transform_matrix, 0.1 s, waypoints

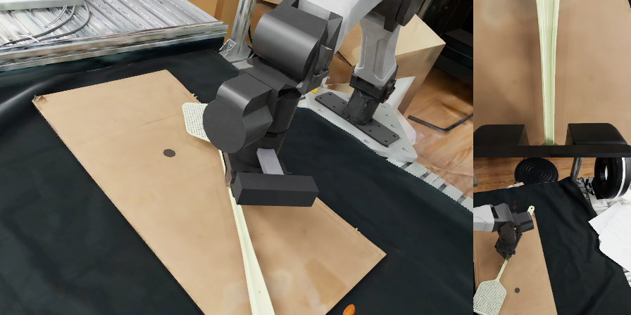R 424 21 46, 1 -1 -100, 84 -54 1, 8. Camera 797 283 445, -64 -46 -62, -70 67 23
matrix: 0.541 0.841 0.006 0.424 0.841 -0.541 -0.011 0.021 -0.006 0.011 -1.000 0.046; gripper: 0.008

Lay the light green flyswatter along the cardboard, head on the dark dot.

matrix: 0.082 0.996 0.025 0.444 0.997 -0.082 0.000 0.056 0.002 0.025 -1.000 0.045; gripper: 0.000
